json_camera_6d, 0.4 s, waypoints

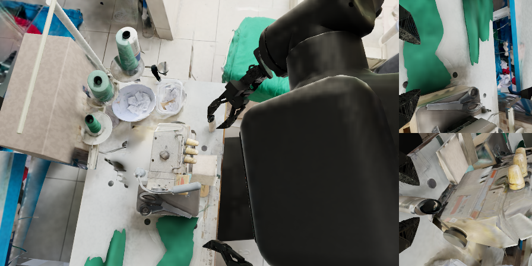R 54 -40 971, -59 64 49, -61 -75 25, 51. L 4 376 735, -69 2 72, 20 -96 21, 70. Camera 1012, 0 -22 -98
{"right": {"position": [0.054, -0.040, 0.971], "rotation": [-0.523, 0.152, -0.839, -0.614, -0.750, 0.247], "gripper": 0.051}, "left": {"position": [0.004, 0.376, 0.735], "rotation": [-0.693, -0.295, -0.658, 0.203, -0.955, 0.215], "gripper": 0.070}}

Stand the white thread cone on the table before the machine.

{"right": {"position": [0.090, -0.075, 0.958], "rotation": [-0.532, 0.159, -0.831, -0.614, -0.749, 0.250], "gripper": 0.070}, "left": {"position": [0.004, 0.376, 0.735], "rotation": [-0.694, -0.294, -0.657, 0.202, -0.956, 0.215], "gripper": 0.070}}
